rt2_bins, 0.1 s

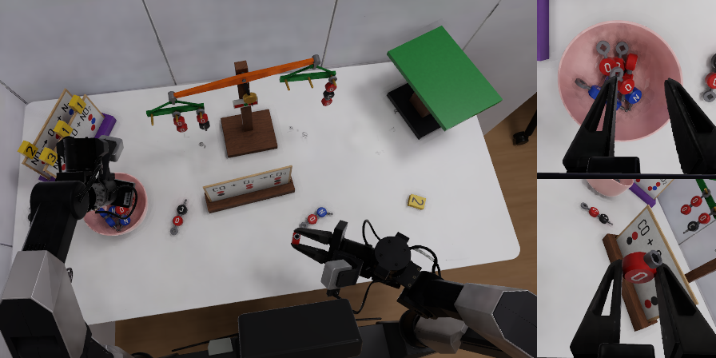R 208 -63 183, 49 85 -21, 75 -29 60, 23. L 379 296 144, 38 -1 -93, -31 -94 -12, 40. Camera 84 16 944, 32 -5 -95, -15 -99 0

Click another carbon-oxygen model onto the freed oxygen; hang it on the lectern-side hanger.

0 128 128 128 128 128 128 255 124 113 115 130 139 116 150
